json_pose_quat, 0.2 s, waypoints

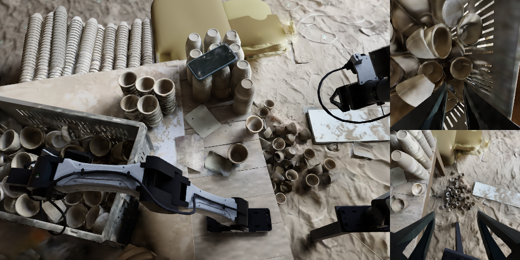R 300 -89 239, 47 15 -87, 31 -95 1, 77. L 153 661 151, 65 1 -76, 72 -33 61, 30. Camera -140 333 914, 45 1 -89, -1 -100 -2
{"right": {"position": [0.300, -0.089, 0.239], "rotation": [0.038, -0.954, -0.153, -0.255], "gripper": 0.077}, "left": {"position": [0.153, 0.661, 0.151], "rotation": [0.196, 0.763, 0.545, 0.287], "gripper": 0.030}}

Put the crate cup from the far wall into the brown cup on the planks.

{"right": {"position": [0.300, -0.088, 0.240], "rotation": [0.042, -0.953, -0.156, -0.256], "gripper": 0.078}, "left": {"position": [0.177, 0.657, 0.111], "rotation": [0.182, 0.774, 0.554, 0.247]}}
